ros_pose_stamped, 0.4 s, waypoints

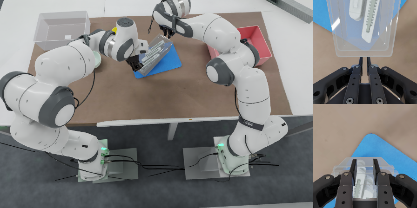R 674 -63 89, -1 -1 -100, -66 -75 1, 28. L 438 140 89, -4 1 -100, -66 -75 2, 12. Camera -156 20 1026, 37 0 -93, -4 -100 -2
right_pose: {position: {x: 0.6736, y: -0.0629, z: 0.0894}, orientation: {x: 0.935, y: -0.354, z: -0.003, w: 0.006}}
right_gripper: {position: 0.0284}
left_pose: {position: {x: 0.4384, y: 0.1397, z: 0.0891}, orientation: {x: 0.936, y: -0.352, z: -0.018, w: 0.003}}
left_gripper: {position: 0.0116}

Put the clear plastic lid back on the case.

right_pose: {position: {x: 0.6785, y: -0.0641, z: 0.0868}, orientation: {x: 0.936, y: -0.352, z: -0.001, w: 0.001}}
left_pose: {position: {x: 0.4453, y: 0.1370, z: 0.0870}, orientation: {x: 0.937, y: -0.348, z: -0.001, w: -0.003}}
left_gripper: {position: 0.0119}
